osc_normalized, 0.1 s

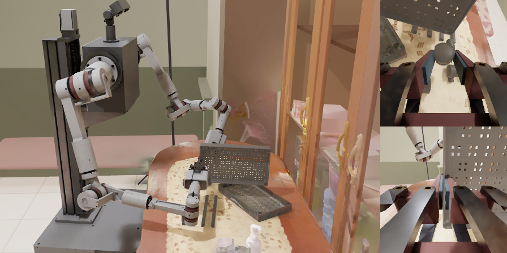R 393 -195 150, 1 100 0, 100 -1 -1, 3. L 409 -125 73, -27 -67 -69, -93 0 36, 31. Camera 510 -1778 889, -9 93 -34, 100 10 0

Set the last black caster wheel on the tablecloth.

[0.000, 0.000, 0.000, 0.000, 0.000, 0.000, 1.00, 0.016, -0.002, -0.062, 0.005, -0.141, -0.004, 1.00]
